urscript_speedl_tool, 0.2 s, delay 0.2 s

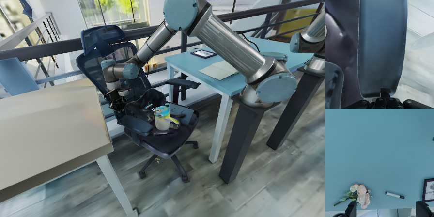R 863 35 1278, -23 89 40, -89 -2 -45, 87. L -298 560 719, 2 99 -14, -56 -11 -82, 0. Camera 459, -4 60 80, 100 7 0

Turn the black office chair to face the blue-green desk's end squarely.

speedl(in_tool([0.000, 0.000, 0.000, 0.00, 0.00, 0.00]), a=5) # right
rq_move(0) # right
speedl(in_tool([-0.025, -0.001, 0.002, -0.01, -0.03, 0.00]), a=5) # left
rq_move(254) # left
